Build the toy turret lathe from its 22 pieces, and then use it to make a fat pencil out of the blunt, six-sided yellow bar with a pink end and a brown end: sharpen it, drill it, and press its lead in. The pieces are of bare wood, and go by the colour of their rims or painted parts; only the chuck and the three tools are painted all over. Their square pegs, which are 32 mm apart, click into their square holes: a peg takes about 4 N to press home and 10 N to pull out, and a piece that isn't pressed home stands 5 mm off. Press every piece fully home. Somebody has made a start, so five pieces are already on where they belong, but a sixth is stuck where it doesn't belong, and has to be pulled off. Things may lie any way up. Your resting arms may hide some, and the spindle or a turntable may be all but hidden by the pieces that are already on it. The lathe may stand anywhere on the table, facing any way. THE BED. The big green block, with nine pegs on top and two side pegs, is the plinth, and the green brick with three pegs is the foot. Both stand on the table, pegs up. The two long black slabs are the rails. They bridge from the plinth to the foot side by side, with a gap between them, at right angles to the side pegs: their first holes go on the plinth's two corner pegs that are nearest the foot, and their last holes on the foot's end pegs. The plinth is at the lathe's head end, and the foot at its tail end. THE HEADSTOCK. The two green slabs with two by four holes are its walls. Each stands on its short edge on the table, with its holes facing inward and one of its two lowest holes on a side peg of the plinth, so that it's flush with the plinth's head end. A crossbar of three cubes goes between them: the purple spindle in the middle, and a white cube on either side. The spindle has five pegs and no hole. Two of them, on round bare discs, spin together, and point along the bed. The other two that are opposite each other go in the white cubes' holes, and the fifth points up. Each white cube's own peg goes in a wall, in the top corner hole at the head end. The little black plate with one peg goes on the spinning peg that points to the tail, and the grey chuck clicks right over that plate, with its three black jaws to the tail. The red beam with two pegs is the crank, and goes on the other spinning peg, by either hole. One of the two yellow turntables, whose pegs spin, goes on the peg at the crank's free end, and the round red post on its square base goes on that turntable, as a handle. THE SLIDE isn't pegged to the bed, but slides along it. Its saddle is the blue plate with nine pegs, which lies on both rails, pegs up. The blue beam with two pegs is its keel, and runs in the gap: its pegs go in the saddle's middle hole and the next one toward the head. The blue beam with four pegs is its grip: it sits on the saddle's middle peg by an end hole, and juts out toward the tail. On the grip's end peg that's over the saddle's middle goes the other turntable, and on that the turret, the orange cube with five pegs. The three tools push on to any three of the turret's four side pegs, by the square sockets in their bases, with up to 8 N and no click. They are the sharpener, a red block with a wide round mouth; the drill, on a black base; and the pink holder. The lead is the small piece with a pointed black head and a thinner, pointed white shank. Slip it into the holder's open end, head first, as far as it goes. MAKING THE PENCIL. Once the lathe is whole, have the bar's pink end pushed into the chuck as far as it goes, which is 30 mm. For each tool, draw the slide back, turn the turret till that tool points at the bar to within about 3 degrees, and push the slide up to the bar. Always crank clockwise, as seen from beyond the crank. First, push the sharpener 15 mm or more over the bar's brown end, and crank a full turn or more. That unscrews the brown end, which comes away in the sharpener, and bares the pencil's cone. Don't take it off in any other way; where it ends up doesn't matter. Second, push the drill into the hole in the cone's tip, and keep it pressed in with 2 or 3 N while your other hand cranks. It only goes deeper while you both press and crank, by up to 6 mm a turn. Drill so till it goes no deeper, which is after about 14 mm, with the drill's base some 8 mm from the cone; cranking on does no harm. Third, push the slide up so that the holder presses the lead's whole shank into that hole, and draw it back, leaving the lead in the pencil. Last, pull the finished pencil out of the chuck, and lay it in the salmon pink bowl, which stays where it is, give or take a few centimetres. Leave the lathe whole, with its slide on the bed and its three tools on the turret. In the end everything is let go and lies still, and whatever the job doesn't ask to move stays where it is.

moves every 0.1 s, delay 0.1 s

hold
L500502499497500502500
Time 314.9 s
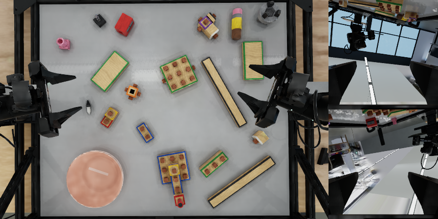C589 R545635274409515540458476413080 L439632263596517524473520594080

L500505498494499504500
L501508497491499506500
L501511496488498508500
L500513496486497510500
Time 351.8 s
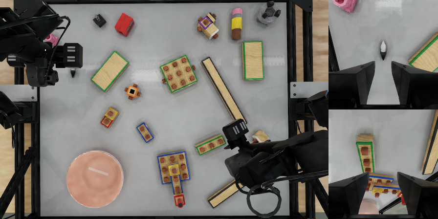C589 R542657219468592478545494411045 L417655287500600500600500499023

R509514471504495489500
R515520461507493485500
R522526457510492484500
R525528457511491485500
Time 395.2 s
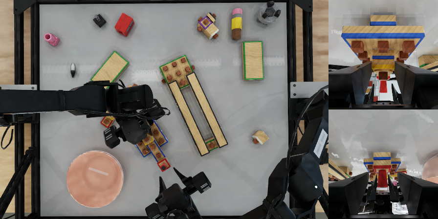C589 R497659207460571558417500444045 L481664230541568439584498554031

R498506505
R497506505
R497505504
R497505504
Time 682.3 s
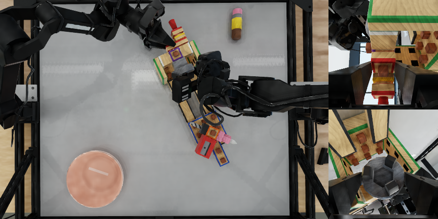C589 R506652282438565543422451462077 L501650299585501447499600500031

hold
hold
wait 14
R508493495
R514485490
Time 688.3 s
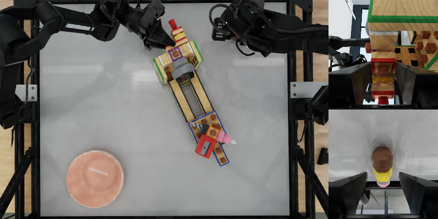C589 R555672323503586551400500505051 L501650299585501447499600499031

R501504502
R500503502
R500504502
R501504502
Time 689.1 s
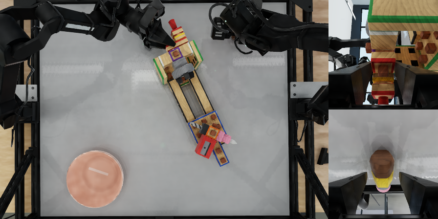C589 R555675325503586551400500505051 L501650299585501447499600499031

R501504502
R501504502
R500503501
hold
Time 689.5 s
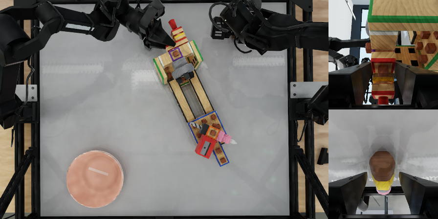C589 R555677325503586551400500505051 L501650299585501447499600499031

R500500500500500500460
R500500500500500500460
R500500500500500500462
R500500500500500500466
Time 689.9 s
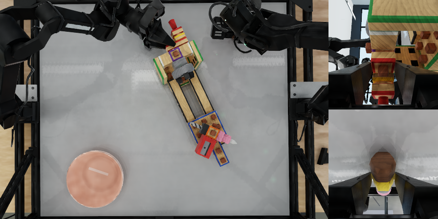C589 R555677325503586551400500505034 L501650299585501447499600499031

R500500500500500500466
R500500500500500500466
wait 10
R499489493
R499479487
R486466483501499504490
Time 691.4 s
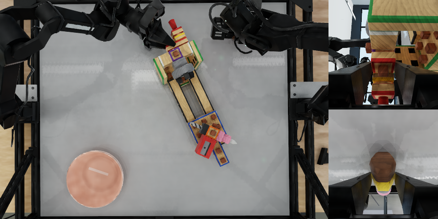C589 R555673323503586550400501504034 L501650299585501447499600499031

R476460482501499508490
R468455480501499511490
R468455479501499512490
R471454476500499512490
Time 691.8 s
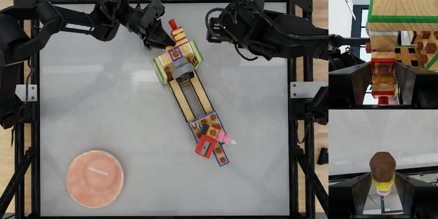C589 R544656315491585551401488503034 L501650299585501447499600499031

R473454474500499512490
R478453470499498512490
R481453468498498513490
R490471481499499508490
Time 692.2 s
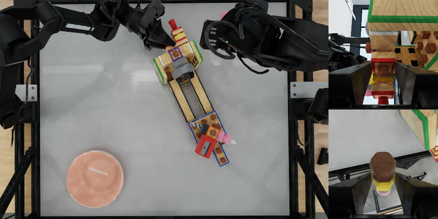C589 R534638303476583550404472501034 L501650299585501447499600499031

R497491494
hold
hold
hold
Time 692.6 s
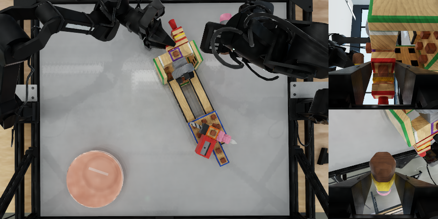C589 R533636302474583549405469502034 L501650299585501447499600499031

R495502491500496502490
R485507465500486506490
R477512435499475512490
R478515418498469515490
R486514422498470514490
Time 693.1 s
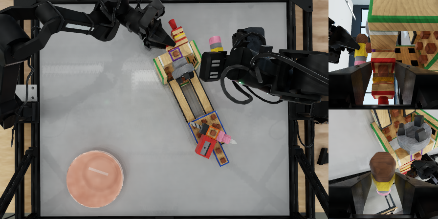C589 R526640280450578537413456476034 L501650299585501447499600499031

R495509447498479509490
R499503478499491504490
R500499496
hold
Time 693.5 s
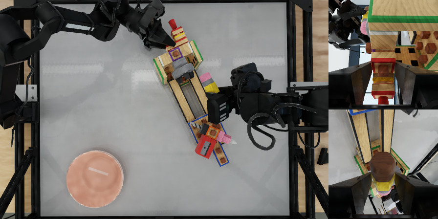C589 R525642266438575525423449462034 L501650299585501447499600499031

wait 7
R495504498
R492508496
R491510496
R492509497
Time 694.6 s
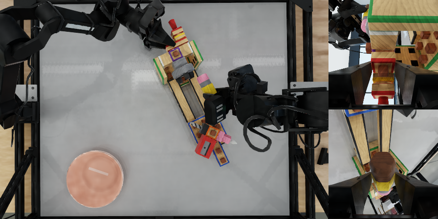C589 R523645265438574525423449461034 L501650299585501447499600499031

R493508498
R493507497
R495506498
R496505498
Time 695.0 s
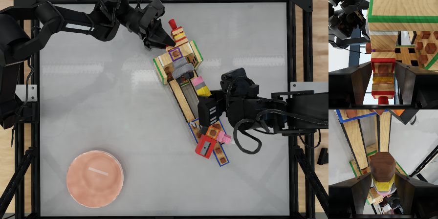C589 R520647264438574525423449461034 L501650299585501447499600499031

R496505499
R496506499
R496505498
R497504498
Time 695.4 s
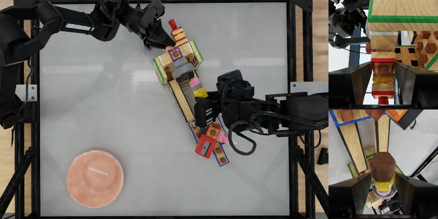C589 R519649263438574525423449461034 L501650299585501447499600499031

R497504499
R497503499
R497504499
R497503499
